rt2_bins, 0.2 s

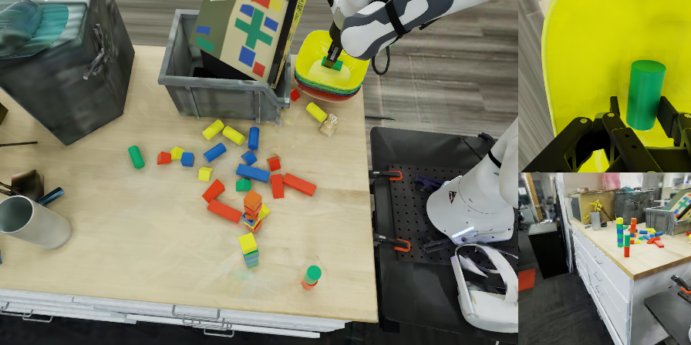R 353 -420 76, 10 -20 -97, 31 94 -16, 41. Camera 508 364 824, 4 -45 -89, -100 -8 0

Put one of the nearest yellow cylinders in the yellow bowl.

0 129 128 147 128 128 128 137
